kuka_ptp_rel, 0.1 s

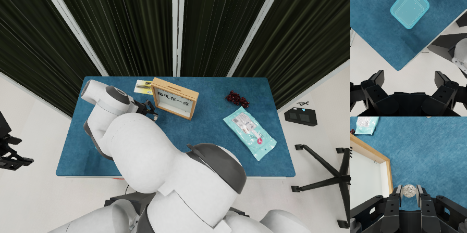R joints 65 43 -17 -83 -15 98 136, 456 155 124, 7 -61 -79, -79 45 -42, 24. L joints 30 -44 18 -148 11 104 33, 208 502 341, -1 -3 -100, -63 -78 3, 85. Camera 160 20 826, 40 3 -91, 9 -100 1

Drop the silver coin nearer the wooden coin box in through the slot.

R: PTP_REL {A1 0.97, A2 0.47, A3 -0.19, A4 0.73, A5 -2.30, A6 -1.99, A7 -2.41}
R: GRIP(0.1)
